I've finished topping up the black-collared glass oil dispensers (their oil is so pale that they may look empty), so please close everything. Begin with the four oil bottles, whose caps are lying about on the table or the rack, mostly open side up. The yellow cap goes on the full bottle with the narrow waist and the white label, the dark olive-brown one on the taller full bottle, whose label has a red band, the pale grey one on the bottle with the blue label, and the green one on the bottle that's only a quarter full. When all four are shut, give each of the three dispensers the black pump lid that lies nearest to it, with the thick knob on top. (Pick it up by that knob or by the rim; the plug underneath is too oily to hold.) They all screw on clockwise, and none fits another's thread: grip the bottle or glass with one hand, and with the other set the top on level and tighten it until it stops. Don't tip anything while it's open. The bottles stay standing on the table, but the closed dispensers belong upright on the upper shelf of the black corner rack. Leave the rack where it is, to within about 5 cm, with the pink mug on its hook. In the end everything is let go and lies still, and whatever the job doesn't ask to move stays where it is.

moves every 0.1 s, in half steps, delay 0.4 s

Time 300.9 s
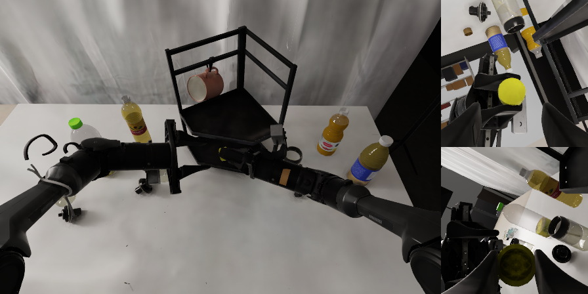C552 R497621340411508544528586542032 L492617335591533526488461591055

hold
L516508505
L531514511500498500500
L537516514
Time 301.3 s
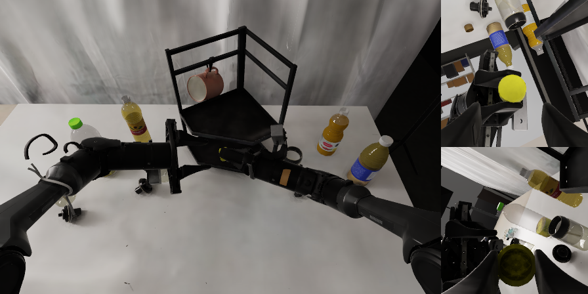C552 R497621340411508544528586542032 L493617335591532525488461592055

L527514517502496502500
L521510515504496504500
L517510513504496504500
L517510511
L515508511
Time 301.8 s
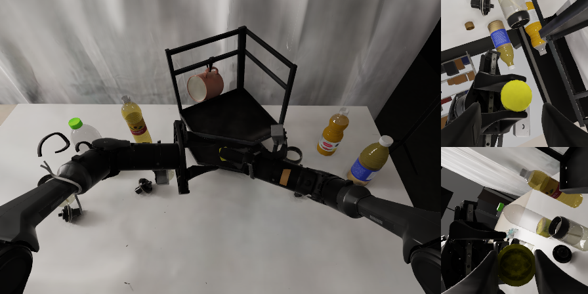C552 R497620340411508544528586542032 L498619335592531524488463592055

L515508511
L513508511
L513508511
L506506510
